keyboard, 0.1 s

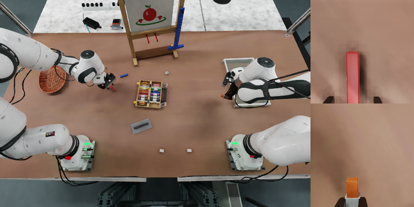R 473 841 376, -2 100 -1, 45 2 89, 16. L -365 913 500, 0 100 0, -63 0 -78, 45. Camera 928, -1 93 36, 100 1 0

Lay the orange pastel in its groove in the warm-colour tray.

R> a15 w2 q1 x16 L> x1
